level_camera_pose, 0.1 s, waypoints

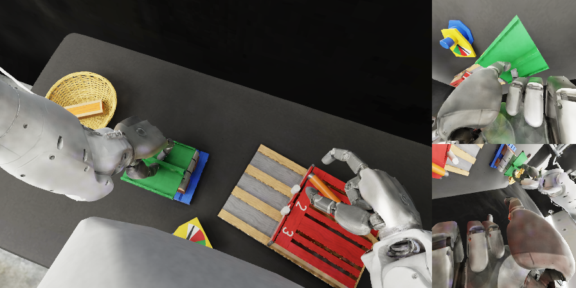R 183 603 168, -62 67 40, -53 1 -85, 50, tips -49 -67 197, -47 -128 196, -21 -78 98, -2 -81 93, 17 -87 81. L -123 739 243, 3 100 -6, 35 4 94, 7, tips -39 91 189, -39 105 188, -19 78 100, 0 81 94, 19 84 83. Camera 842, 0 93 36, 100 0 0
R546651292438567540447501415050t500500500i500500500m500500500r500500500l500500500 L469685311503600494535504594007t500500500i500500500m500500500r500500500l500500500

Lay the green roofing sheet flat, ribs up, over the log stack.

R546651292438568540447502415053t500499500i500501500 L475684313501600501533499594000
